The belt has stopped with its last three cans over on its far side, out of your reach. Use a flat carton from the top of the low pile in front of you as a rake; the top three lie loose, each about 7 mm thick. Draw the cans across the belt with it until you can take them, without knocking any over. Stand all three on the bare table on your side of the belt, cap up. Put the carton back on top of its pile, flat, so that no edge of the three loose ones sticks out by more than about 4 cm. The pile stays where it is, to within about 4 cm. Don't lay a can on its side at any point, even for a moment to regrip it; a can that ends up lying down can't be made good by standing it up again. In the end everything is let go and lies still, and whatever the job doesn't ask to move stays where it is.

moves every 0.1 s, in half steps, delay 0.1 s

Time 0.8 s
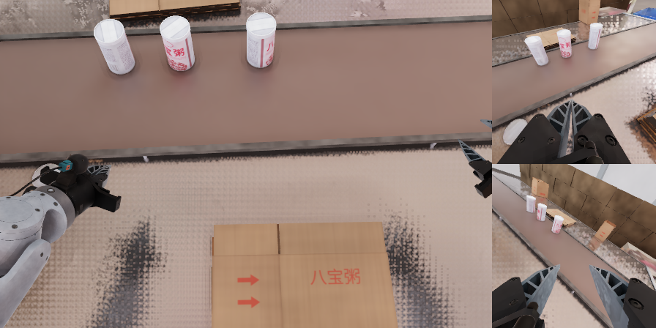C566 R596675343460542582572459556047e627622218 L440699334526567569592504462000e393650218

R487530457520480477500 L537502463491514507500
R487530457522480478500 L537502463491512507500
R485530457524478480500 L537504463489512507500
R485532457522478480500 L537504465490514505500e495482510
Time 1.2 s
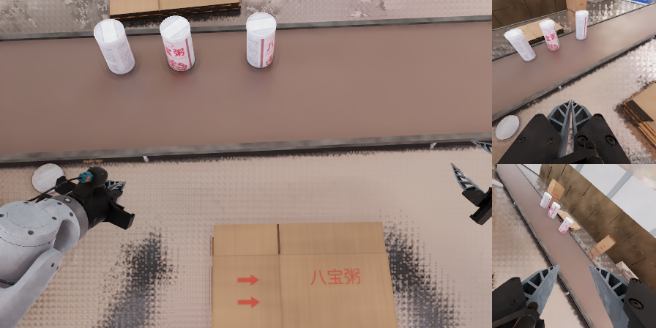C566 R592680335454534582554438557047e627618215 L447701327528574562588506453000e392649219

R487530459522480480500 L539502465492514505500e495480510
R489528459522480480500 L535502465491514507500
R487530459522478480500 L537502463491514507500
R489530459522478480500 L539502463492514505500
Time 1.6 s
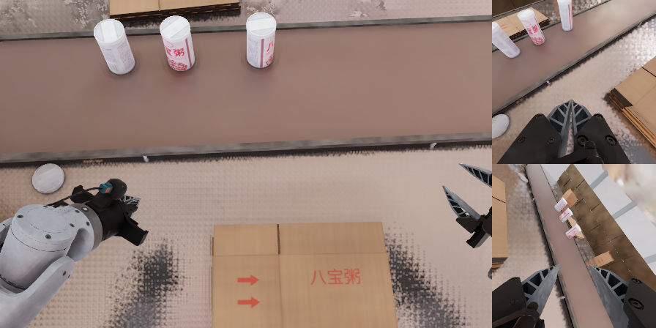C566 R589685326445528579534421551047e627618215 L454702319530579553583506445000e392646220

R487528459520478479500 L539504463490514505500
R485528459520476479500 L539504463490514505500e501488518
R485528461519474481500 L541502465492514505500e500484522
R485528461517474481500 L535502465491514507500
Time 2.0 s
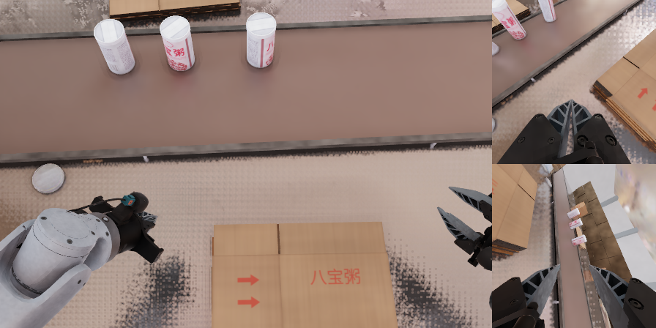C566 R586690318436525573512410542047e627619215 L462703311531584544577505437000e392646223

R487528463517474481500 L537502465491512507500
R487526463519474483500 L539502465492514505500
R485526463517474483500 L537502465491514507500
R485528461517472483500 L535504465491514507500
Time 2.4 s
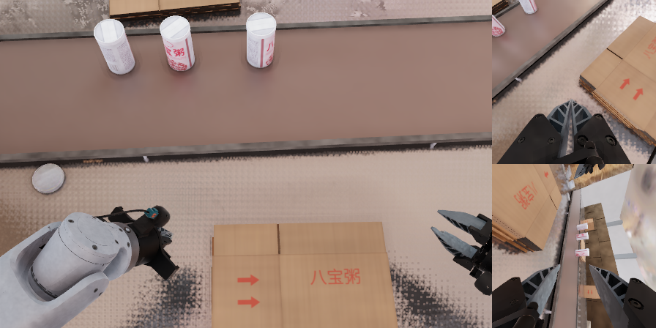C566 R583695310426525562492405529047e627622216 L469704303531588535571503430000e392642228

R487526463519472483500 L535504467493514508500
R487536457515476487500 L539514461494512506500
R486542449511480491500 L546522455494510506500
R486546445509482493500 L548526449494510504500e516498533
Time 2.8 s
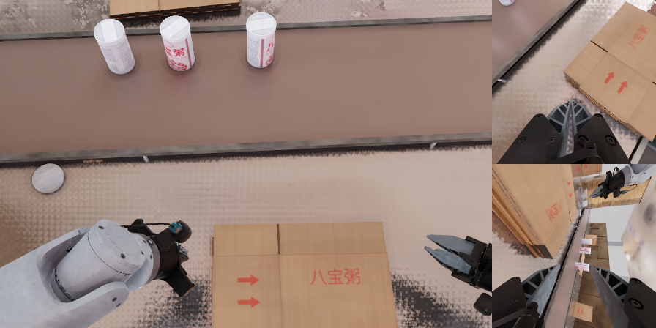C566 R580701301418527550477404514047e627625218 L476707296530591528565502424000e394638234

R489534461504488494500 L537518463496508504500
R494532469504490496500 L526520474496506504500
R498530472506488496500 L524524478498506502500
R500532474504490496500 L522526478496506502500e510488525
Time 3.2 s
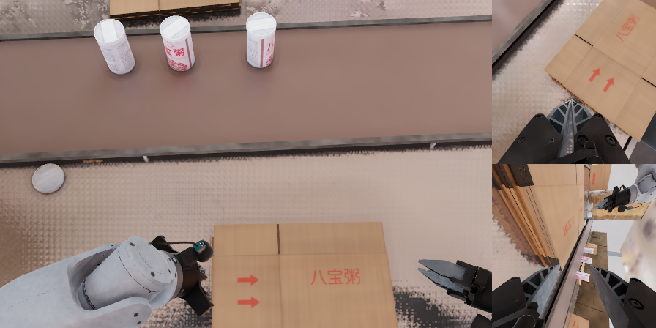C566 R578708293414528543472404506047e627627218 L483711289528593524562502421000e396638239

R499524482502492496500 L517522481e510478527
R499520484502494498500 L509514491
R499516488502496498500 L509512491498502502500
R499516488502496498500 L511512489
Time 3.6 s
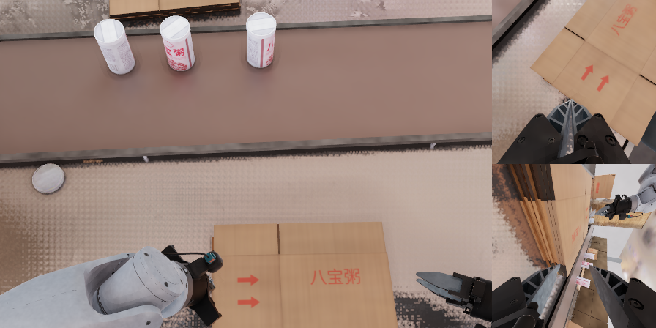C566 R578712289413529539469405503047e626630219 L486715286528593522560501420000e398636243

R499512490502496498500 L509512491498504502500e508480521
R501512490502496498500 L507512490e508474521
R501512490502496498500 L504508496
R501510492 L504508496
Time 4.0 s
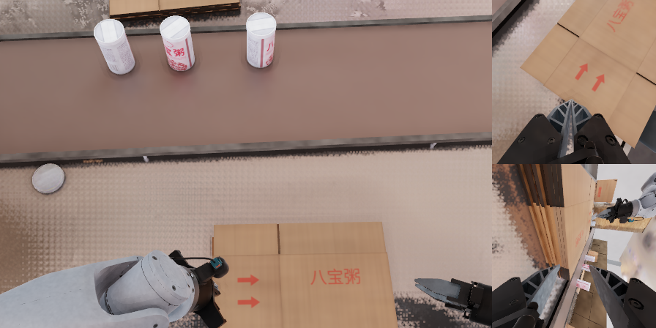C566 R578715287412530537468405500047e626631219 L488717284528594520559500419000e399634246

R498506496 L504504498
Le503488508
Le504488506
hold
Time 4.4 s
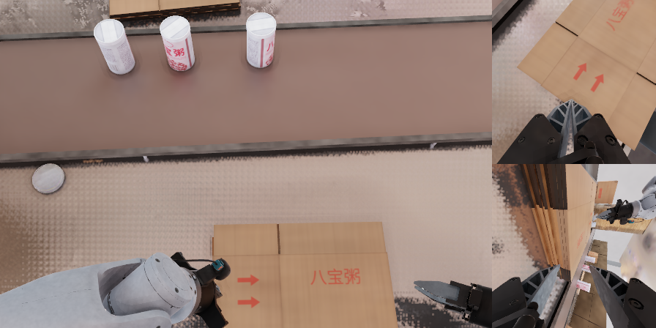C566 R578716286412530536468405500047e626631220 L488718284528594520559500419000e400633247

hold
hold
hold
hold
hold
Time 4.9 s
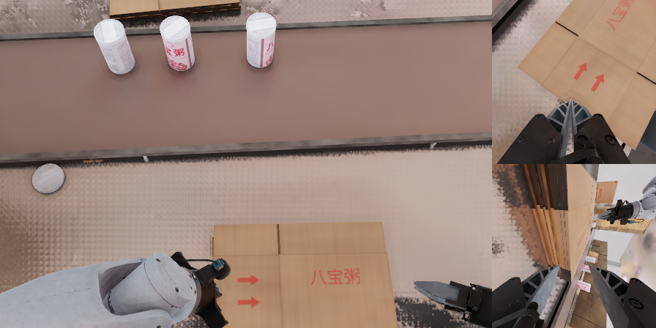C566 R578716286412530536468405500047e626632220 L488718284528594520559500419000e400633247

hold
L500504498
L502508498
L504512498
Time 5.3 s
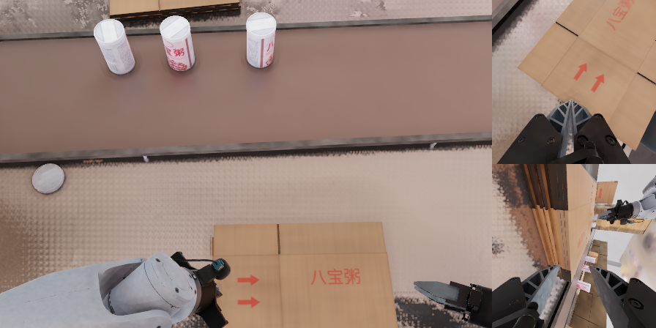C566 R578716286412530536468405500047e626632220 L488718284528594520559500419000e400632248

L504512498e509486515
L500512498e509480517
L498510502
L498510502
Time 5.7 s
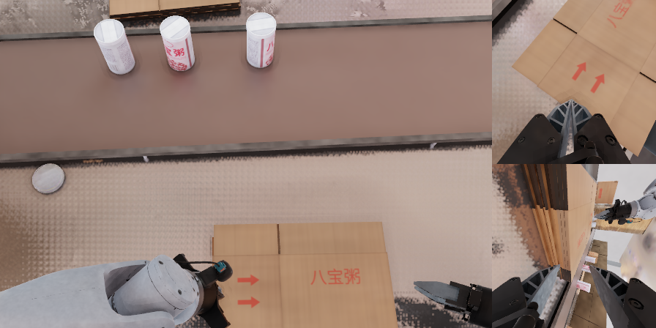C566 R578716286412530536468405500047e626632220 L489720283528594520559500419000e401631249

L500510500
L500512498
L500512498e507488511
L500500500
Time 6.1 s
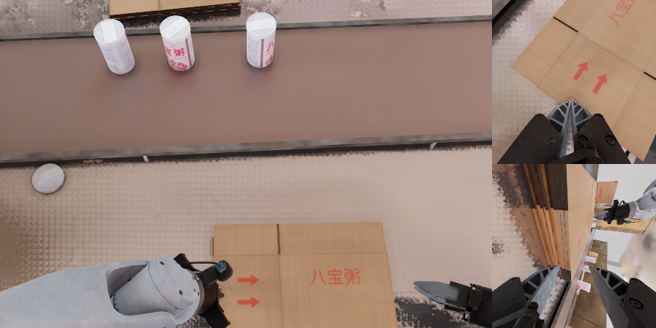C566 R578716286412530536468405500047e626632220 L489722284528594521559500419000e402631250

L500500500500500500500
L500500500
hold
R496512500499500508494 L490498495
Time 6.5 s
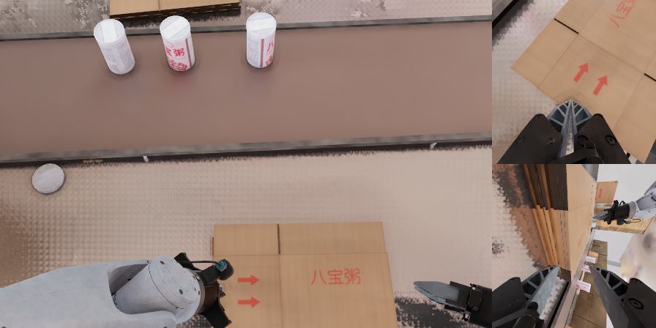C566 R578716286412530536468405500047e626633220 L490722284529593521559500419000e402629251

R490526499499500514494 L480496494498502502500
R482536499499498516500 L464498495
R478534498499498516500 L456500497
R476526500499500512500 L466508495e487486483
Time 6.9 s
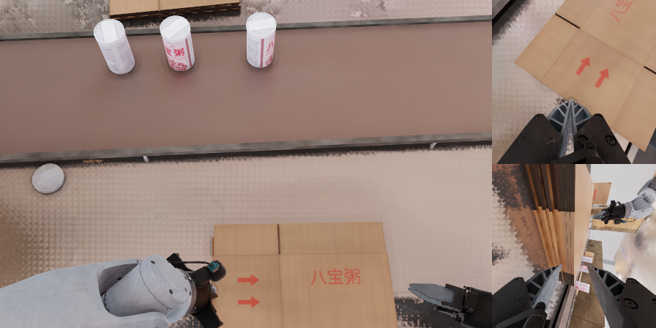C566 R576720286409522536476403499041e625639222 L485721283529594520558500418000e400628248

R476518500499500508500 L484514497e498490500
R486508501500500504491 L506510498
R496502500500502502491 L520504500
R500500500500502500495 L530500500
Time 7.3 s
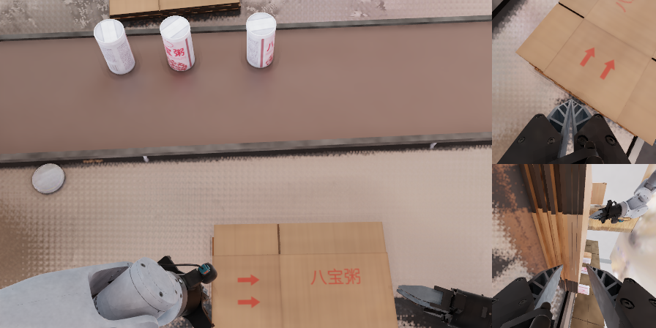C566 R573723286408517536481402499033e623645223 L484723283528594520558500419000e400627248

L534500501
L538500501
L538500501
L538500501
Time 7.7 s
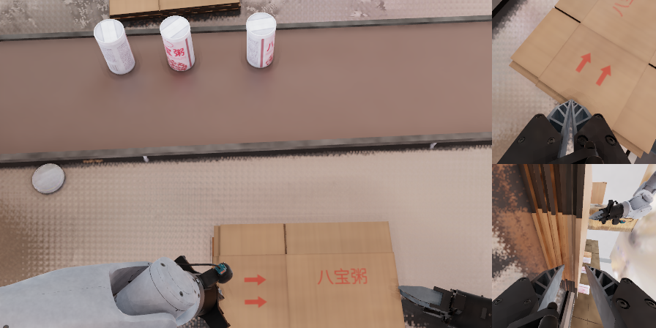C566 R572723286408518536481402499033e623645223 L490723283528594520558500419000e404628253

L536500501e532500532
L536500499e532498530
L534500503
R500496500500500500468 L522500502
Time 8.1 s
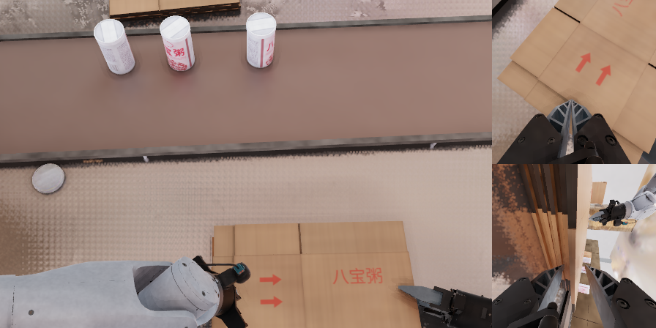C566 R572723286408518536481402499033e623644223 L497723283528594520558500419000e409628258

R500494500500500500468 L510498501
R500484502500500500482 L498496500
R500478502500500500491 L496494500
R500462500500498500492 L480476502
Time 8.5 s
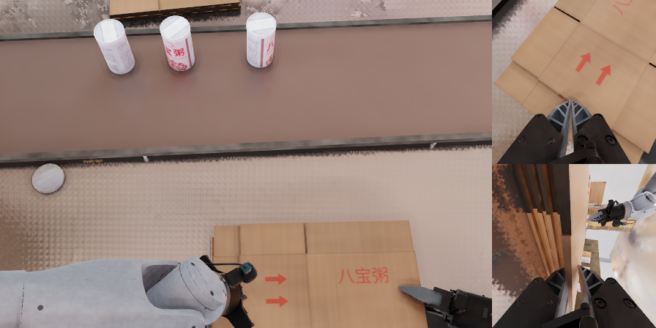C566 R572721286408517536481402500009e624642223 L499723283528594520558500419000e410628259

R498450500500498500493 L467460506
R496434502 L442440520
R494424502500500498495 L426432526
R490412501 L411430539
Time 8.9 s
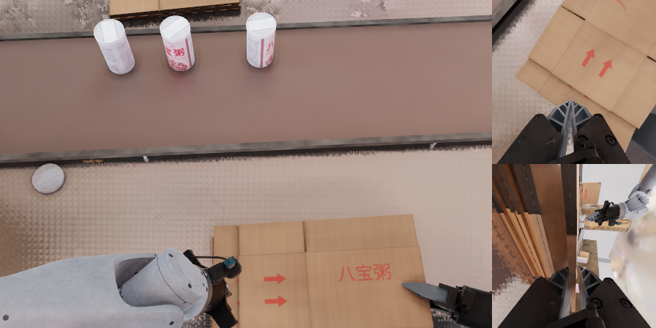C566 R571709286408517536481402500005e626632220 L488713285528594519557499418000e403622251

R486404501 L406432543e454456424
R492438501 L442460530e475468456
R500476500 L477484516
hold
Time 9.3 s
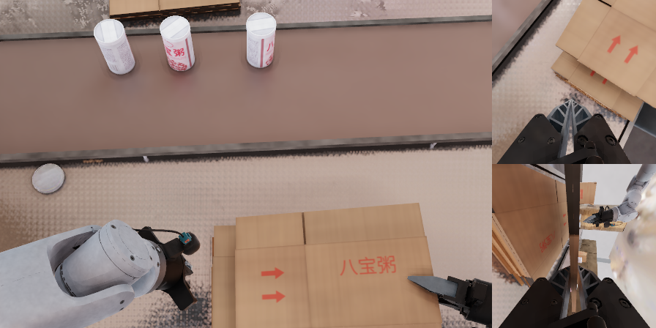C566 R569697286408518536481402500005e627623216 L477704290528594520558500418000e396616241

hold
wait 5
R483482519494508506497 L483500507502494500540
R465466535489514509497 L467498514506488498540
R459460537489512509497 L463496515508486499540
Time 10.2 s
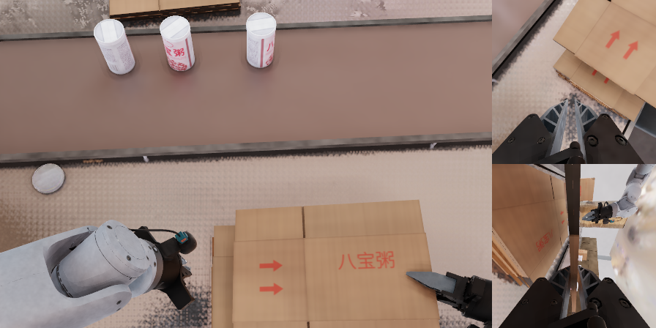C566 R567695289409517539483401504005e627622216 L475704291528594522560501420020e395616239

R461460537489514507497 L463496515508486497540
R459456539489516509497 L461494517508486497540e485496463
R461458535491512509497 L463496513506486496525e488494467
R461460537489512507497 L463494515508486499509
